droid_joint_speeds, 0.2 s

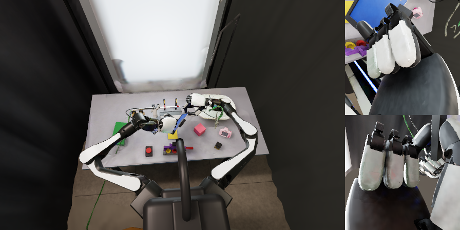R joints -23 -66 98 -62 73 14, 444 -91 217, -52 65 -55, -51 -75 -42, 9, tips 33 85 70, 37 53 75, 25 72 2, 41 69 -11, 56 66 -23. L joints -20 -53 37 -22 59 139, 362 70 269, 27 25 -93, -11 -95 -29, 44, tips 28 -108 75, 31 -42 82, 11 -76 7, 25 -76 -5, 40 -76 -18. Camera -139 41 1219, 50 -3 -87, -5 -100 1

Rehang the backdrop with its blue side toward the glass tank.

[-0.11, -0.10, 0.11, 0.04, 0.11, -0.06, 1.00, 0.000, 0.000, 0.000, 0.000, 0.000, 0.000, 0.000, 0.000, 0.000, 0.000, 0.000, 0.000, 0.000, 0.000, 0.000, 0.00, -1.50, 1.17, -0.58, 0.60, -0.22, 0.56, 0.000, 0.000, 0.000, 0.000, 0.000, 0.000, 0.000, 0.000, 0.000, 0.000, 0.000, 0.000, 0.000, 0.000, 0.000]
